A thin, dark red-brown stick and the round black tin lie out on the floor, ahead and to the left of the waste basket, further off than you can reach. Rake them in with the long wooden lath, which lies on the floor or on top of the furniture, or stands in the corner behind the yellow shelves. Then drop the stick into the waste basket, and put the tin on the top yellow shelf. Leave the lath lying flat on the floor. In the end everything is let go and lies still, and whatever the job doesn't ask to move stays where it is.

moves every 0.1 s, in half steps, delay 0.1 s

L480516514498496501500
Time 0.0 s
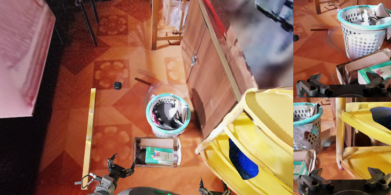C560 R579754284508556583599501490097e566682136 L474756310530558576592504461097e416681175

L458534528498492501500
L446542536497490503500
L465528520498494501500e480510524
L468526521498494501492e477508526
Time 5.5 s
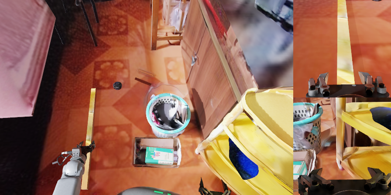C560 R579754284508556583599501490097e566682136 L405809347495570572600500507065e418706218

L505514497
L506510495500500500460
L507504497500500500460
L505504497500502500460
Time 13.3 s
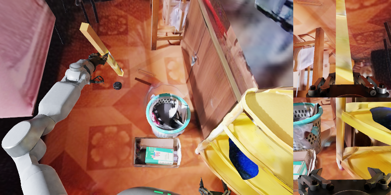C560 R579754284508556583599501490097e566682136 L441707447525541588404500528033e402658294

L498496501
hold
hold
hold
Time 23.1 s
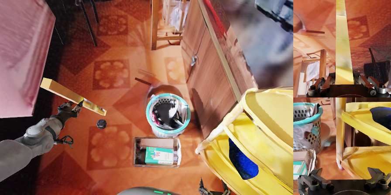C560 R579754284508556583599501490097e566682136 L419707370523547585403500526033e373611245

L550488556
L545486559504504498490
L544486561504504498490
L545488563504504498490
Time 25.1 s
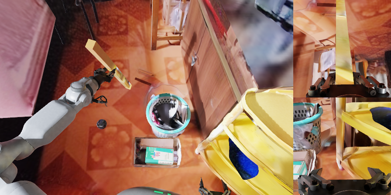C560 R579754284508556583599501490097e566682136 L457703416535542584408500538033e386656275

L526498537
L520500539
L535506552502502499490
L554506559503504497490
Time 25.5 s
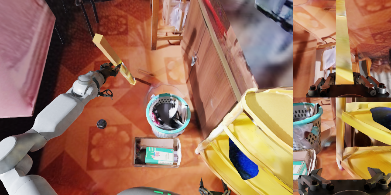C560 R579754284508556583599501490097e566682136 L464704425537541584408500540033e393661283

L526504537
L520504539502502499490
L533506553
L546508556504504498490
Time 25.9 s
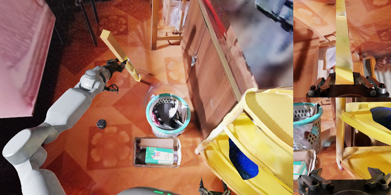C560 R579754284508556583599501490097e566682136 L471706434539540583409500542033e402664290

L528506538
L515506533
L518504534
L527500529
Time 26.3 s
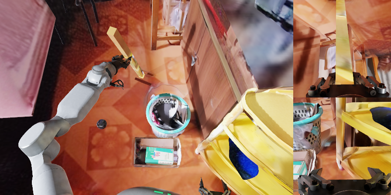C560 R579754284508556583599501490097e566682136 L477708442540539583410500544033e410666297

L520502524502502499490
L512500521
L510500517
L514498516
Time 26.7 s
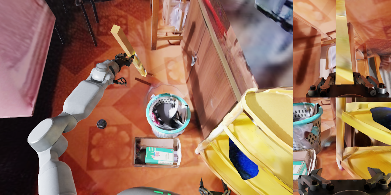C560 R579754284508556583599501490097e566682136 L480709446541539583410500544033e416666300

L515496513
L515496513502502499490
L515496513
L509496509
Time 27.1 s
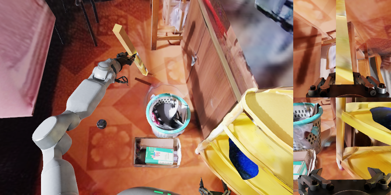C560 R579754284508556583599501490097e566682136 L482710448541539583411500545033e419666302

L507494506
L506494504
L508492503
L509492500
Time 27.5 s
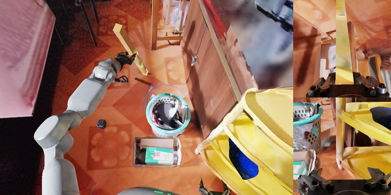C560 R579754284508556583599501490097e566682136 L482710449541539583411500545033e420666303

L507492501
L507494501
L504496500
hold
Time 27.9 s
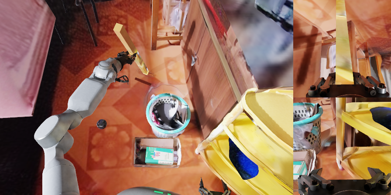C560 R579754284508556583599501490097e566682136 L483709449542538583411500545033e420666303

hold
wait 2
L500522500
L500542500
L497554493
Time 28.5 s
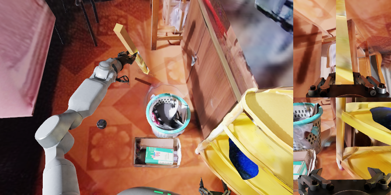C560 R579754284508556583599501490097e566682136 L484711450542537583411500545033e421667303

L492548488496500502490
L486526480493500503490
L482512471491500504490
L481502458493496503490
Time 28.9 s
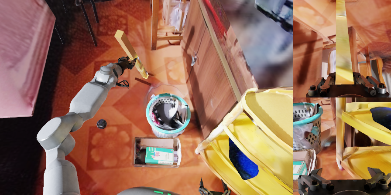C560 R579754284508556583599501490097e566682136 L482718447541540582411500545033e420669301

L484500450493492503490
L496500444494488501490
L504502441496484500490
L507502439496486502490
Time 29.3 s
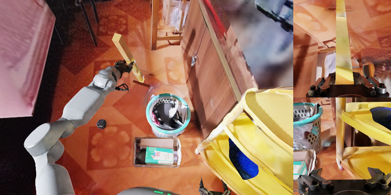C560 R579754284508556583599501490097e566682136 L478717438533544583407500537033e411669295

L505500440496490502490
L496500443
L487500444496500500490
L482500447
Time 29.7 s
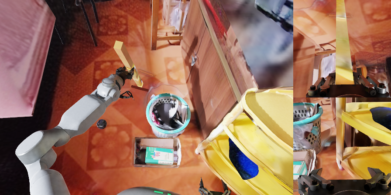C560 R579754284508556583599501490097e566682136 L478717426528546585405500531033e405670289

L485500448
L486502447
L486502445
L484500446
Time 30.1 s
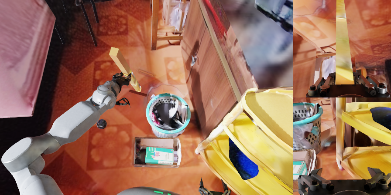C560 R579754284508556583599501490097e566682136 L475717416528547584405500531033e397668283

L485500448
L485500448
L485500448
L483500448
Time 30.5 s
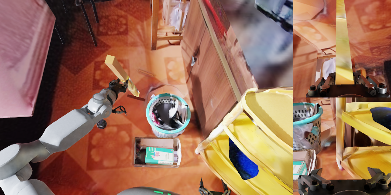C560 R579754284508556583599501490097e566682136 L471717405528547584405501531033e390664276

L485500448
L483500448
L485500448
L483498448
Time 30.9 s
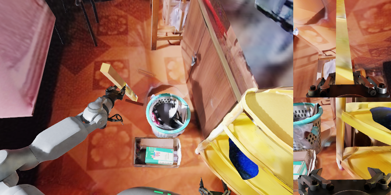C560 R579754284508556583599501490097e566682136 L468717395528547584405501531033e384659270

L485498448
L485500448
L484500446
L484504446
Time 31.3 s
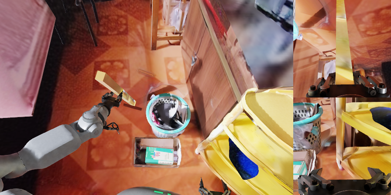C560 R579754284508556583599501490097e566682136 L464716385528546584405501531033e379652265

L484504446e481464473
L484504446
L485500448
L483498448
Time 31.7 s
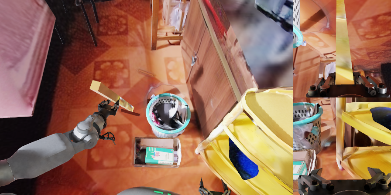C560 R579754284508556583599501490097e566682136 L461717374528546584405501531033e376643260

L484504446
L484506446
L484504446
L484504446
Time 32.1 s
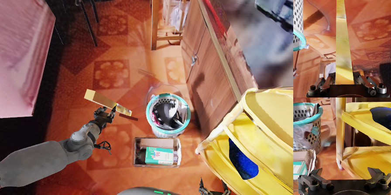C560 R579754284508556583599501490097e566682136 L457716364528546584405501531033e374633257

L484504446
L485504449
L487504458
L489504466
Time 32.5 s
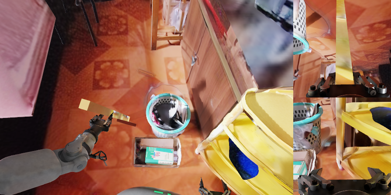C560 R579754284508556583599501490097e566682136 L454716354528546584405501531033e373624255

L493504479
L494502483
L494500483
L492502484
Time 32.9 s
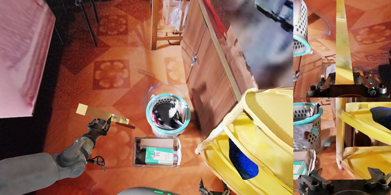C560 R579754284508556583599501490097e566682136 L453716350528546584405501531033e373620255

L492504484
L492504484
L492504484
L493502485
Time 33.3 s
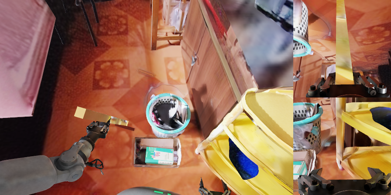C560 R579754284508556583599501490097e566682136 L452716347528546584405501531033e373618254

L497502493
L498502496
hold
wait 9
L506490517
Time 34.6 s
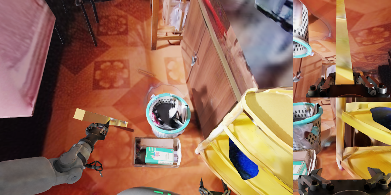C560 R579754284508556583599501490097e566682136 L452716345528547584405501531033e374616254

L511480533
L512444536
L511422528
L501442539501490488490
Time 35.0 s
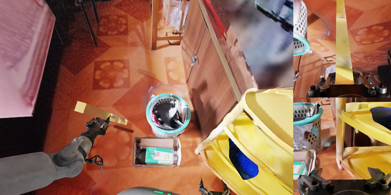C560 R579754284508556583599501490097e566682136 L452711350527548584405500530033e374616253

L491476553498478477490
L480494558495472474490
L477490564496472473490
L477490564496474473490
